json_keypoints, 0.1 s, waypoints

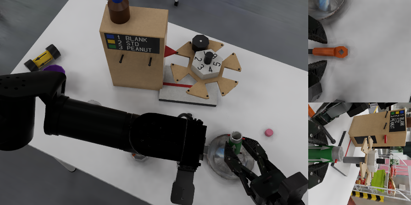R 462 -89 97, 62 74 -26, 77 -64 1, 32. L 415 23 18, 25 7 -97, -27 96 0, 36. Camera 158 -4 826, 39 19 -90, 43 -90 0
{"right": {"points": [387.3, -177.6, 129.2, 442.0, -72.4, 97.3, 481.7, -105.7, 97.7]}, "left": {"points": [385.2, 14.6, 134.2, 407.8, 49.8, 18.3, 422.7, -4.2, 18.3]}}

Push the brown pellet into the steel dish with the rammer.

{"right": {"points": [388.2, -177.9, 128.5, 446.6, -76.0, 96.7, 477.6, -101.7, 97.1]}, "left": {"points": [387.0, 14.7, 130.9, 413.7, 35.1, 15.0, 420.5, 10.5, 15.0]}}
